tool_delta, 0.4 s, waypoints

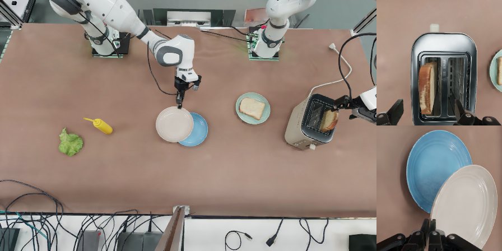R -46 944 415, -11 81 -58, -17 -59 -79, 3. L 676 774 308, -4 100 2, -91 -5 41, 73. Camera 1045, 0 95 31, 100 0 0

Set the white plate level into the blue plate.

R574483511508498500497 L500500500500500500501
